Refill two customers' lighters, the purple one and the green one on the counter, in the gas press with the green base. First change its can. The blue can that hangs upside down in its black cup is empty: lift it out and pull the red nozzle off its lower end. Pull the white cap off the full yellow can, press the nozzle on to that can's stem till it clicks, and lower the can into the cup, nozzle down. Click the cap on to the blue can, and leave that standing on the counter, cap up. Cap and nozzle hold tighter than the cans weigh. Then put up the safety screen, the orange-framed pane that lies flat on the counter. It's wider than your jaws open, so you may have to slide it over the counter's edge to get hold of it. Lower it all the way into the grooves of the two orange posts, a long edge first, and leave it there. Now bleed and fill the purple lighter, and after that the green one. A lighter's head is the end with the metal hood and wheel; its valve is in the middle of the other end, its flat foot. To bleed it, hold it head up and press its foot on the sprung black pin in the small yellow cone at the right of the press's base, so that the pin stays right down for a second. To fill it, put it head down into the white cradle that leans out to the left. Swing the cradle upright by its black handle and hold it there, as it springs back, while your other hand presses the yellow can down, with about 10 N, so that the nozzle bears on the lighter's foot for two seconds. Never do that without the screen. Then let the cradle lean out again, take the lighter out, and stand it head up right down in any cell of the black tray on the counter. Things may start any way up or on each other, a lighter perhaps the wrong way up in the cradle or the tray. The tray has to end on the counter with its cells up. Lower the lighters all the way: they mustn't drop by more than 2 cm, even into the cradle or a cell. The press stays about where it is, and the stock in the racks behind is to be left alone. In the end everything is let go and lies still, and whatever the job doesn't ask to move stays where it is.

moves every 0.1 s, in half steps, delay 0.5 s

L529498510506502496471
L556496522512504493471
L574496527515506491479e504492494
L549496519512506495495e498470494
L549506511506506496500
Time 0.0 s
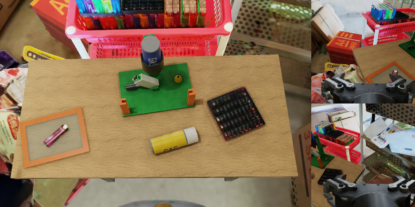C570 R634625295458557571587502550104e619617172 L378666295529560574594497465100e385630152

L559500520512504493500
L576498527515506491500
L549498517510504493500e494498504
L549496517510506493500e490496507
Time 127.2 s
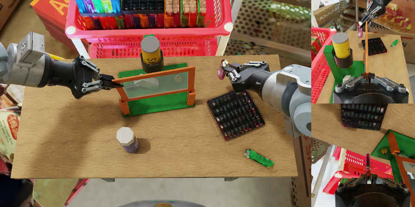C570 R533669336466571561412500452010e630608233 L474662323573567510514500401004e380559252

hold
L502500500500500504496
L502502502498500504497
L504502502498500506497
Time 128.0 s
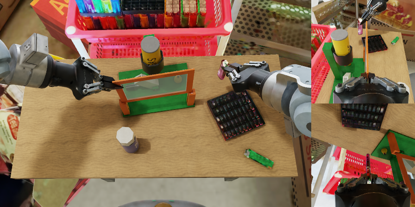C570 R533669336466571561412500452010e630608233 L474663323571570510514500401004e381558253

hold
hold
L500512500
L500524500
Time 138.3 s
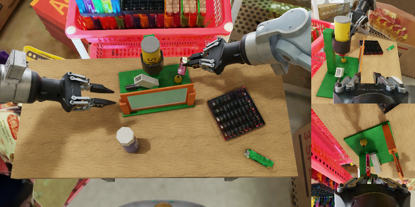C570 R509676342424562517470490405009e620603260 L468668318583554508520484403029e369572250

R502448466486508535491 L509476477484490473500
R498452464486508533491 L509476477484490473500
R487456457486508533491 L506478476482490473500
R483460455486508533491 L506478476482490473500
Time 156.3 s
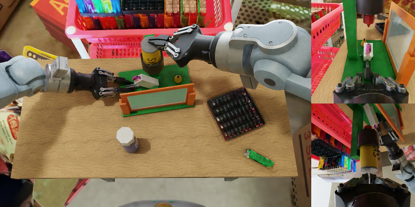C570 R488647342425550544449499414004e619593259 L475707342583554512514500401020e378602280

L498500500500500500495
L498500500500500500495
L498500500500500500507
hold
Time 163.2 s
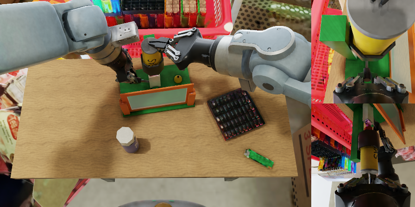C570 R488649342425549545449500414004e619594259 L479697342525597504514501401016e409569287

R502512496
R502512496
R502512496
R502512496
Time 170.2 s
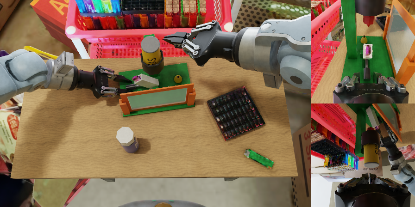C570 R497641339425550544449499414004e623594250 L474705340577563510514499401033e378595277

L532486500501502508500
L522488503501502508500
L520494501
L516500501
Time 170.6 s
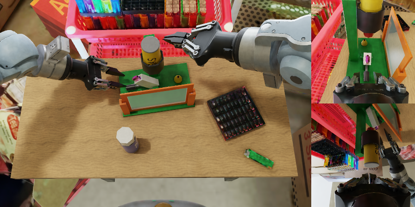C570 R497641339425550544449499414004e623594250 L473692341566574510514500401033e377587274

L510506501
L510508501
L512506503
L512504503
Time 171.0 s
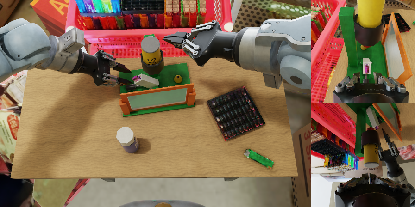C570 R497641339425550544449499414004e623594250 L477691342563577509513501401033e380584276

L510502501
L506500500e496508500
L504498500e496508498
hold
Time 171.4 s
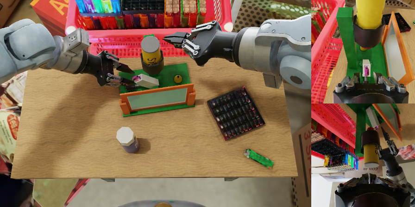C570 R497641339425550544449499414004e623594250 L478692342563577509513501401033e381584277

hold
hold
hold
hold
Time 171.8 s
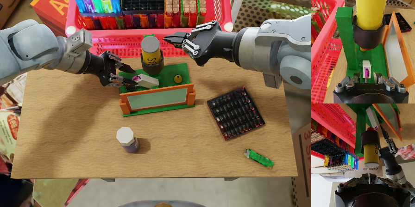C570 R497641339425550544449499414004e623594250 L479693342563577509513501401033e381585277

L502500500500500500467
L502500500500500500467
L500500500500500500478
L500500500500500500492
L500500500500500500492
L500500500500500500492
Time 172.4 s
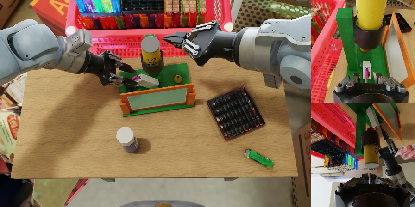C570 R497641339425550544449499414004e623594250 L479693342563577509513501401022e381585277

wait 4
R493498490490498505540 L482478497
R489496481483494511540 L464454494
R491496489489496509529 L468460498
R493500490487498509510 L468460498e472496466
R487498481481496513500 L458450495e465500456
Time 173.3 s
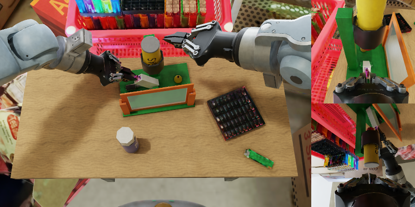C570 R497641339425550543449497414009e623594250 L479692342563577509513501401009e380585276

R491502487487496509500 L468458498
R491502489487496509500 L472456498504498496491
R489500483483496511500 L465446492508498493491
R491502487487496509500 L468450496508498493491
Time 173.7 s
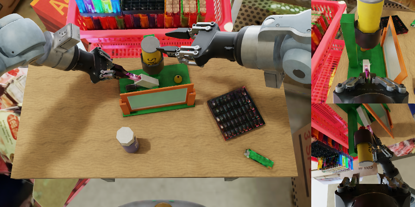C570 R495639335420548535453484413043e623594250 L471684341563577508513500401009e376583270

R489500483485496511500 L488462493513496485491
R487498479479494515500 L495466490522492474491
R486498477477494516500 L495470484524490470491e443568418
R487500479477494516500 L501470482524492470491e453570423
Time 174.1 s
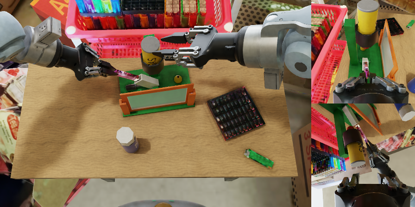C570 R493638332415545528457472414043e623595251 L464675340565575511514503401009e369585261

R484500475477494516500 L505466484524492470491
R486502477477494516500 L503466482522492470491
R486502475477494516500 L501460480524492470491
R486504477475494514500 L497460478524492472491
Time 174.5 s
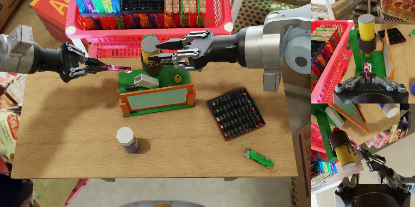C570 R490636328410539518465455418043e623596253 L462667338576560526521515403009e360592247

R486504475475494514500 L498454476522492472491
R486502477477494516500 L498450476522492470491
R486504475477494516500 L496444472524492470491
R484504475477494516500 L494444470522492472491
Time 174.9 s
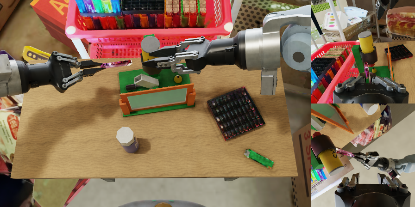C570 R487635323405530508475439425043e622597255 L462659335584537540531527409009e354604232

R484502475477494516500 L496440468522492470491
R486502477475492516500 L496438466524490470491
R489504479479494513500 L495460448519492477491
R489506483483496509500 L498476432511496483491e508516431
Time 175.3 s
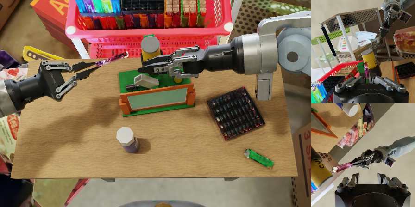C570 R485634319402520500485426434043e621599257 L461649331586514548541534416009e352611221

R489504483485496509500e491500515 L496482432509496485491e512510431
R481504481487496509500 L497492430507498491491
R475504486488496507500 L495500430504498494491
R473502484490496505500 L498502432
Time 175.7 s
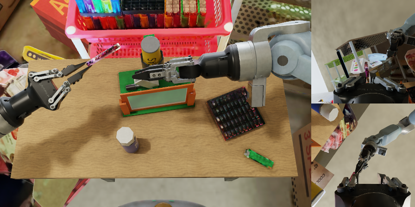C570 R483633314401508493497416446043e620601260 L459637324584489554553539425009e353617209

R479504487492498503500 L501502450502500496491
R473504492 L500498476
R465504492 L500500494e513528477
R467502490 Le515536477
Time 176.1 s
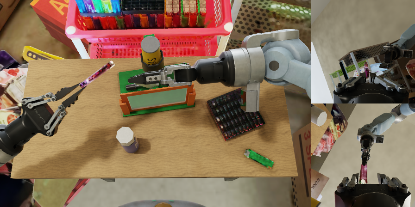C570 R479632312401501490504411455043e618602264 L458635308582480555557539428009e356621194

R482502493 L500492502
R486502495 L500494502
R484502497 Le511528485
R482504495 Le517536481
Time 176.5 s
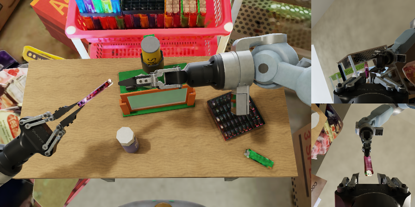C570 R473632311401500490505410457043e616602267 L458636303581479554558539428009e359624186

R484504495 L498494502
R486504495 L500496500
R488502495 Le513528487
R488502495 Le517536483
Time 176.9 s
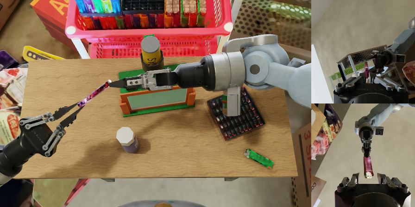C570 R471632310401500490505410457043e614602269 L458636303582480554557539428009e360628183

R488502495 L500494502
R492502497 L500494502
R496504496 Le506510496
R498504498 Le506510496
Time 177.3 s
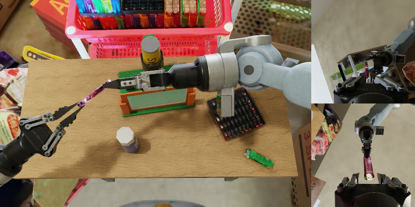C570 R468632310401500490505410457043e613602271 L458636303581480554558539428009e362633181

R498504498
R498502498
R498502498
R498502498
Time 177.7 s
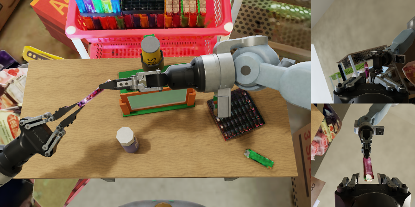C570 R467632310401500490505410457043e612601272 L458636303581479554558539428009e364636180

R498502498
R498502498
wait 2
R500502498500500500460
R500502498500500500460
R500502500500500500468
R500502500500500500479
R500502500500500500479
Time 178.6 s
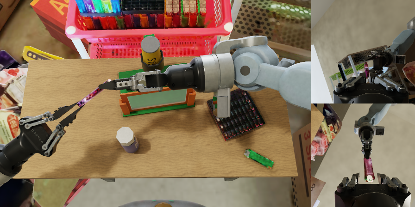C570 R467632310401500489505410457037e612602272 L458635303581479554558539428009e365637179

R500502500500500500479
hold
hold
hold
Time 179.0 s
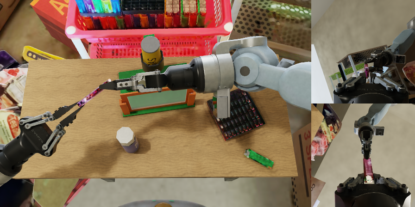C570 R467632309401499489505410457022e612602272 L458636303581479554558539428009e365637179

hold
L500500498500500500525
L500500500500500500525
L500502500498500500521
L500504502498500500506
L500504502
L500504502
L500504502
R526502502502498500490 L498506500
R548506505504498498490 L494506498
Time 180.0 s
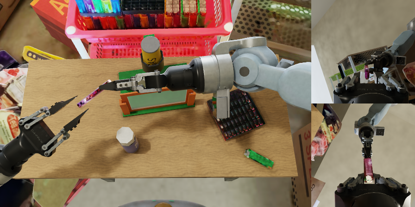C570 R467633309401500489505410457021e613602271 L458635303581478554558539428033e365637179

R561520506515492491490 L492506497e517522483
R558532498525484486490 L490508499e523530478
R556536502529484486490 L490504501
R558538502529484486490 L492506501
R558536502527484484490 L490506501
R558536502527484484490 L490508499e521526483
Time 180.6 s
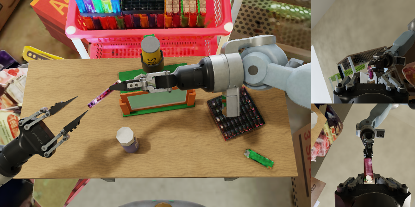C570 R476636308402505483504413450021e615601268 L457635302582479554557539428033e366639178

R558536500529484486490 L490508499e527532480
R558536500529482486490 L490504501
R556536500527482484490 L492506501
R556536500527484484490 L490506499
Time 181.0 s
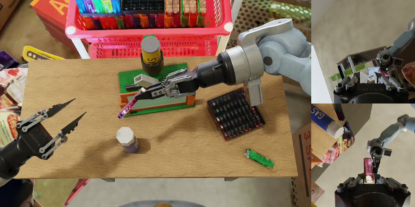C570 R486644307405519474502424436021e616600266 L456635301582478554558539428033e369642175

R556536498529484486490 L490508499e519520487
R558536498529482486490 L490508499e523524484
R556536496527482484490 L490504501
R556536496527482484490 L490506501
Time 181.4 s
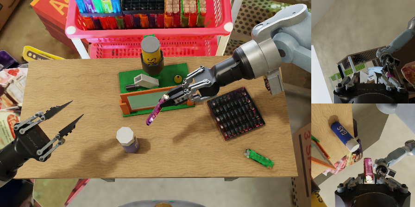C570 R499654305414538467505440420021e617597264 L455636300582478554558539428033e372646173

R556534494527482486490 L490506499
R556536492527482486490 L490508499e517516489
R556536492527482486490e509480477 L490508499e521520489
R554536492527480486490e506478476 L488504501
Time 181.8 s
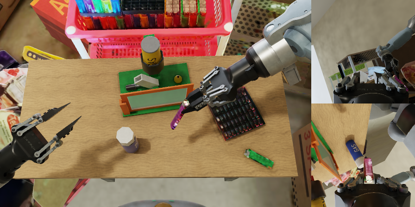C570 R511662304423555466510457410021e618595261 L454636299582478554558539428033e375649171

R556538492529480484490 L490506499
R554536492529482484490 L490508499
R550534491527482486490 L490508499
R544530491523484488490 L490508499e517516491
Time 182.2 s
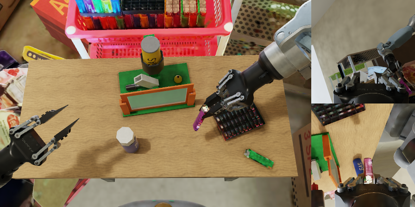C570 R523671303435569469519475405021e620593256 L452637298582478554558539428033e377650169

R530522492515488491490 L492506501e520520493
R516522495510494495490e501492490 L494502504
R508526497506496498490 L496504502
R510528495504496498490 L494506500
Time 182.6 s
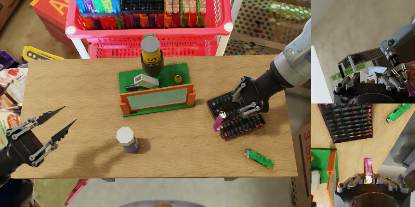C570 R534679302446581476529491405021e622592252 L451637298582478554558539428033e378652168

R506522498 L494506500
R506518494502498498490 L496506502e512512497
R504516496 L496506502e514514497
R502512496 L496504502
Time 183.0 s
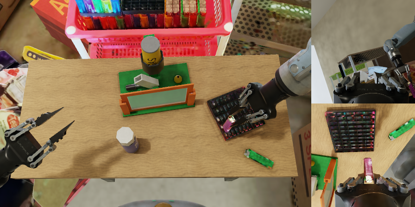C570 R538684302451585480533497406021e624592248 L451637298581478554558539428033e380654168

R504512496500498498490 L496506502
R504512498 L496506502
R502512498502498500490 L496506502
R502510498 L496506502
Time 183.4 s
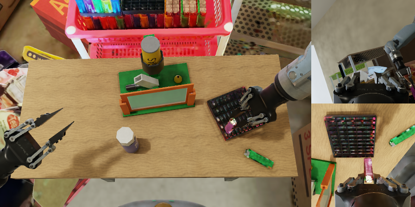C570 R540688302452586481535499406021e624592248 L450637297581478554558539428033e381655167

R500506496 L496504502
R500502496 L498504502e508508497
Le508508497
hold
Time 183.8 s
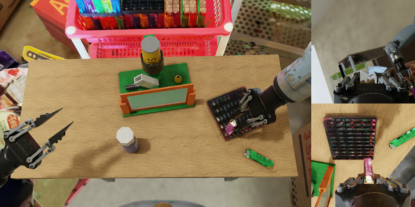C570 R540690302453586482536500407021e624593248 L450637297581478554558539428033e382656167

hold
hold
hold
hold
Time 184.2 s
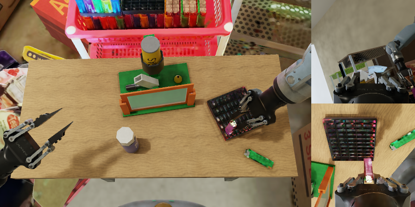C570 R540691301453586482536500407021e624593248 L450637297581478554558539428033e383656167

hold
R498508498
R496518498
R498516496
R500508494
R502502494
R501502490
R497502492
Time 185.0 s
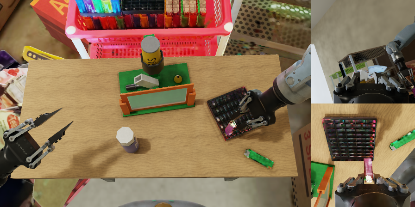C570 R540692301453586482536500407021e624593248 L450638298581479554558538428033e383656167

R494500496
R494500498
R492500499
R494502500
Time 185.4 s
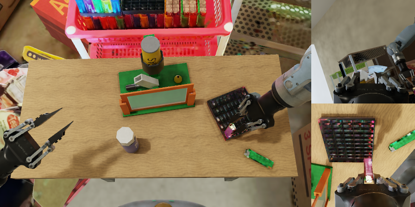C570 R540693299453586481536500407021e624594248 L450638298581479554558538428033e383656167

R496504500
R498506500
R498506500
R498508500
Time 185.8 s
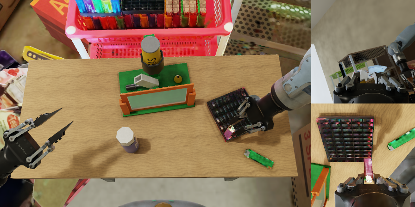C570 R539694298453586482536500407021e624594248 L450638298581479554558538428033e383656167

R498510500
R500508500
hold
hold
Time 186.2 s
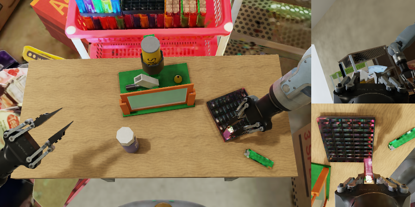C570 R539694298453586482536500407021e624594248 L450638298581479554558538428033e383656167

hold
R500504502
R500510500
R500508500
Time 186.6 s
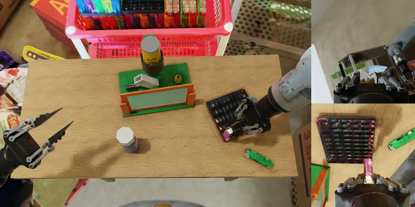C570 R539695298453586482536500407021e624594249 L450638298581479554558538428033e383656167

hold
hold
hold
hold
R500502500498500500524
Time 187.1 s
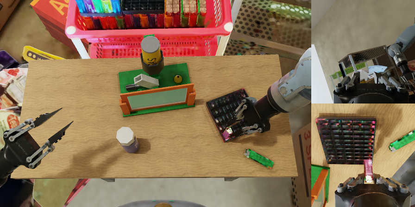C570 R539697298453586482536500407021e624594249 L450638298581479554558538428033e383656167

R500502500498500500524
R500502500498500500520
R500498500500500500506
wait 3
R508454503
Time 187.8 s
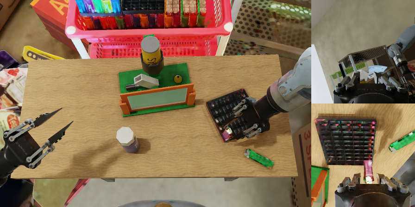C570 R539697299453586481536499407043e624594249 L450638298581479554558538428033e383656167

R516410507
R515422511503512490500
R512456507503522478500
R507480491498522474500
R507490491498520474500
R507500491498522474500
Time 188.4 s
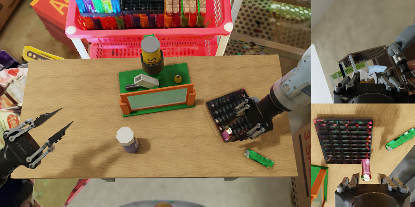C570 R541687299454587481534497406043e624593247 L450638298581479554558538428033e383656167

R509502491500522474500
R509506487500522474500e477454518
R507510488498522474500e470446526
R513516487498522472500
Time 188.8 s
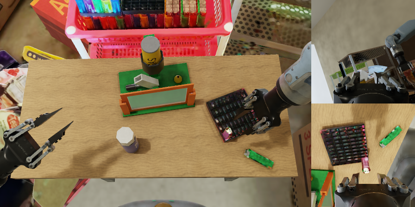C570 R544684299469594487516492402043e624588245 L450638298581479554558538428033e383656167

R513518487498522474500
R511520483498522474500e403374546
R519520487500524470500e371358550
R525518488500524468500
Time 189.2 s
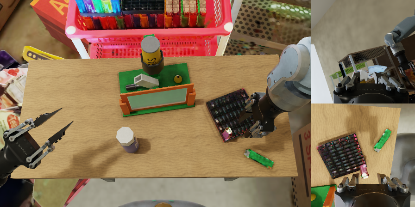C570 R545685297483598490498490401043e619580248 L450638298581479554558538428033e383656167

R523520486498522470500
R519522485498522472500e367438549
R521524485498524472500e369454547
R515514491499514482500
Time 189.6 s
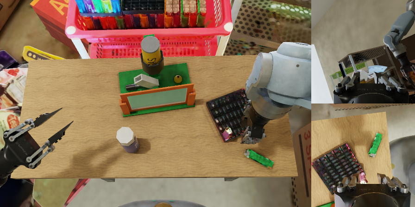C570 R547690295502600491476492403043e600561258 L450638298581479554558538428033e383656167

R512514493499508490500
R509514491499508492500e439486514
R509514487497508492500e421480513
R512508493499506492500
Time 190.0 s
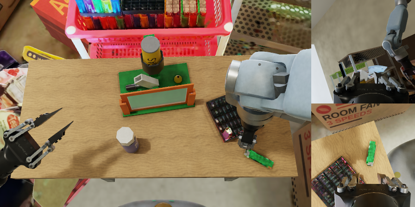C570 R550694292519597488459497409043e578548266 L450638298581479554558538428033e383656167

R510508497502506496500
R506510496500506496500e456496509
R505510492498506496500e449496509
R508508493500504494500
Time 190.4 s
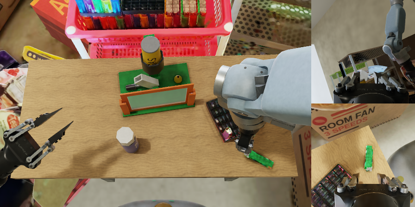C570 R551697290523596486455498411043e567546270 L450638298581479554558538428033e383656167

R504508496
R500504496
hold
hold
